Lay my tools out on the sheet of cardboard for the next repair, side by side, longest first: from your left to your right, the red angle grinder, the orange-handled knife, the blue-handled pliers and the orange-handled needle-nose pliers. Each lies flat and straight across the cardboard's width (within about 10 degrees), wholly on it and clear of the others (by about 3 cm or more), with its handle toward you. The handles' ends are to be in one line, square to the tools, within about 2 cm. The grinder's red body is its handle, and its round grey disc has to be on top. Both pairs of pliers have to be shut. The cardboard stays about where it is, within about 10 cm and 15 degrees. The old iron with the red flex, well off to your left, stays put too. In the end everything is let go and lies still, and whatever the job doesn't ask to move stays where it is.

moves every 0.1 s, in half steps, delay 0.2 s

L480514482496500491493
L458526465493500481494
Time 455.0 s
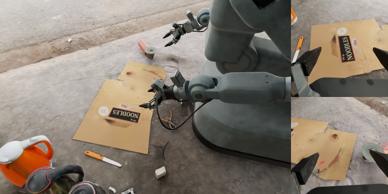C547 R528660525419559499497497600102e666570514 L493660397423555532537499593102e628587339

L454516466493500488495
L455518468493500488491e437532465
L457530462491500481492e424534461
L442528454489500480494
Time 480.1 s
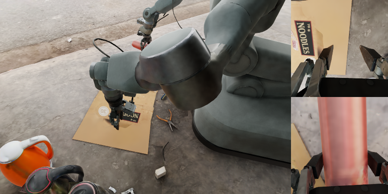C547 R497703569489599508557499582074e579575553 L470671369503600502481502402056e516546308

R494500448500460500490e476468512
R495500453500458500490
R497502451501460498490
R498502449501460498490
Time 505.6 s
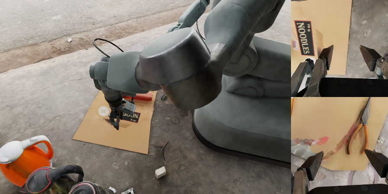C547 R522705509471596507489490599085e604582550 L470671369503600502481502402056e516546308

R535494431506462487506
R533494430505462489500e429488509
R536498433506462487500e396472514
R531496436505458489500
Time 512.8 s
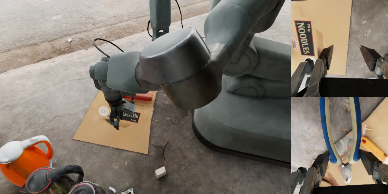C547 R523706483500600500415500448060e515545511 L470671369503600502481502402056e516546308

R448500541504464501490e510498524
R450500536501466502490
R452502530499464502490
R450502537501464502490e506502514
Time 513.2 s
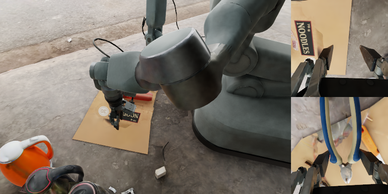C547 R514706490500600500432500426060e515543512 L470671369503600502481502402056e516546308

R447504541501464502490e513508527
R452510536499468502490
R459512528502470501490
R470510525502480501490e510516515
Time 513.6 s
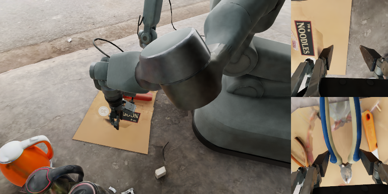C547 R505707496500600499455499411060e516544514 L470671369503600502481502402056e516546308

R479514517501488502490e516524530
R486520513499494502490
R491522504500494500490
R490518507
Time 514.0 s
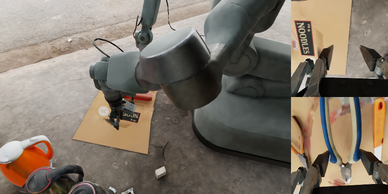C547 R500709500499600500468500405060e518547515 L470671369503600502481502402056e516546308

R490514507500496500490e517524521
R493514510500494500490e519524528
R491514508
R491514504501496502490
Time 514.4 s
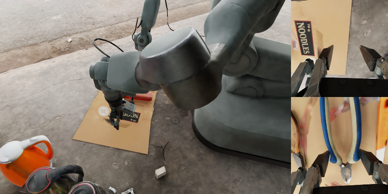C547 R499712501500600500472500404060e519551516 L470671369503600502481502402056e516546308

R493510504
R495504503e511512513
R496502505e510508515
R497502503
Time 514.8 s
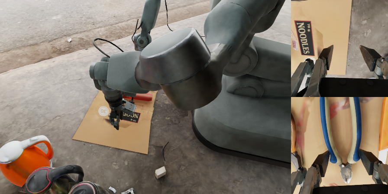C547 R498714501499600500474500403060e520553517 L470671369503600502481502402056e516546308

hold
hold
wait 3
R499500502500500500523
R499500502500500500523
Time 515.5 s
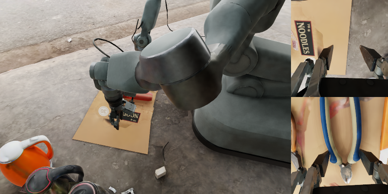C547 R497715501499600500474500403060e521554519 L470671369503600502481502402056e516546308

R500500500500500500520
R500500500500500500507
hold
hold
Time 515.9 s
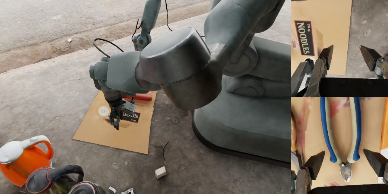C547 R497715502499600500474500404081e521554519 L470671369503600502481502402056e516546308

hold
R502464501
R502430501
R500402506
R511396513e521410550
R526406541e535416560
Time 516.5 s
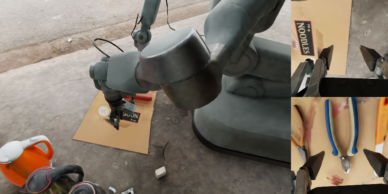C547 R497706502499600500474500404082e522546523 L470671369503600502481502402056e516546308

R536420556
R542444564499500498508
R539462559499500498508
R536468556501500498506
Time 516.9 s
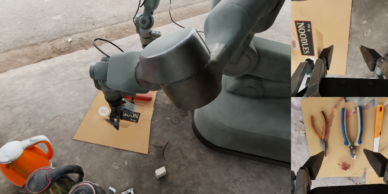C547 R501688512499600500474500404083e528530533 L470671369503600502481502402056e516546308

R521480535
R521484535500500500505
R528482548
R537478567
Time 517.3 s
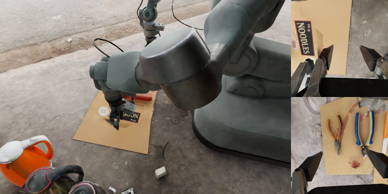C547 R507683521499600500474500403090e534524539 L470671369503600502481502402056e516546308

R522486538
R520486537
R525484545
R531484557
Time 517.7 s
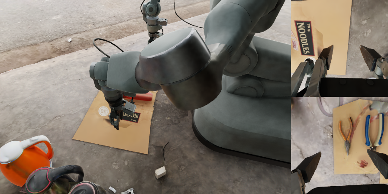C547 R512680531499600500474500403094e540520544 L470671369503600502481502402056e516546308

R524490540
R518490530498502499507
R515492527500500500507
R511492528500500500506
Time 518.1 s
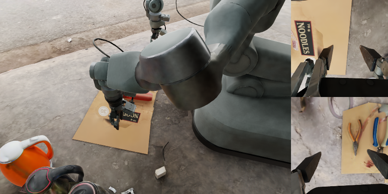C547 R516677540499600500474500403094e545517547 L470671369503600502481502402056e516546308

R509494519
R507494519
R506496516
R506496514
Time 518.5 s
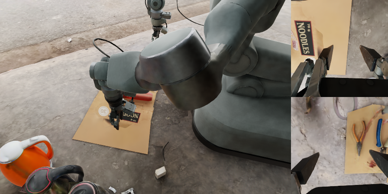C547 R519676544499600500474499403101e548516549 L470671369503600502481502402056e516546308

R506496514
R506496514
R505496512
R502498507
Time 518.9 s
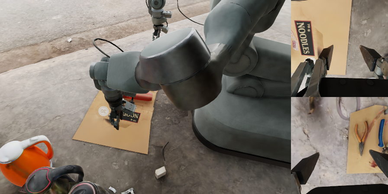C547 R520675547499600500474499403101e550515550 L470671369503600502481502402056e516546308

hold
hold
hold
hold
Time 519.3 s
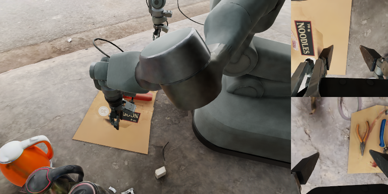C547 R520675548499600500474499403101e550515550 L470671369503600502481502402056e516546308

hold
hold
hold
hold
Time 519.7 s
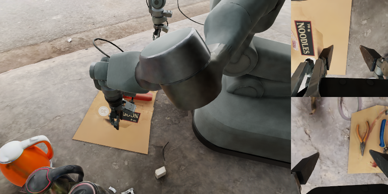C547 R520675548499600500474499403101e550515550 L470671369503600502481502402056e516546308

hold
hold
hold
hold
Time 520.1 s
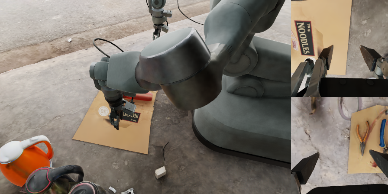C547 R520675548499600500474499403101e550515550 L470671369503600502481502402056e516546308

hold
hold
hold
hold
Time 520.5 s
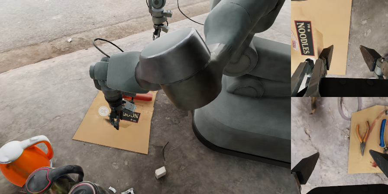C547 R520675548499600500474499403101e550515550 L470671369503600502481502402056e516546308

done
